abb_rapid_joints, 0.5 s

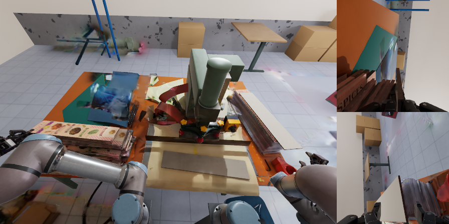R joints -151 -97 -144 33 128 -108, 258 -639 236, 88 -30 -38, -36 12 -93, 57. L joints -1 -147 -46 -133 23 233, 391 940 179, 91 -35 -22, 24 2 97, 8. Camera -87 72 920, 68 1 -73, 4 -100 2
T_ROB_R: MoveAbsJ [-151.1,-97.4,-144.0,32.6,127.9,-108.1], vmax, fine, tool0;
T_ROB_R: g_MoveTo 57.1;
T_ROB_L: MoveAbsJ [-1.3,-146.9,-45.8,-133.4,22.9,232.9], vmax, fine, tool0;
T_ROB_L: g_MoveTo 8.1;

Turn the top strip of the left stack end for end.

T_ROB_R: g_MoveTo 57.5;
T_ROB_L: MoveAbsJ [-1.0,-149.2,-44.4,-138.7,21.8,239.3], vmax, fine, tool0;
T_ROB_L: g_MoveTo 24.1;
